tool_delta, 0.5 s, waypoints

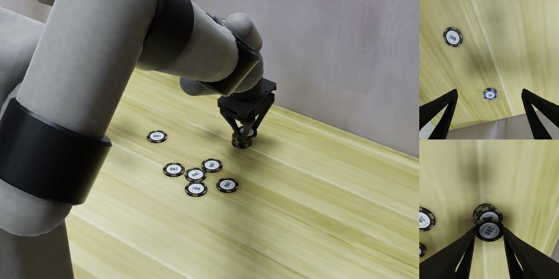R 72 731 1080, 5 99 13, 60 -14 79, 39. L -202 655 1114, 1 100 0, -84 1 -55, 88. Camera 768, 0 57 82, 100 0 0

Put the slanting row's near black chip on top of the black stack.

R504504492500500500530 L500500500500500500501
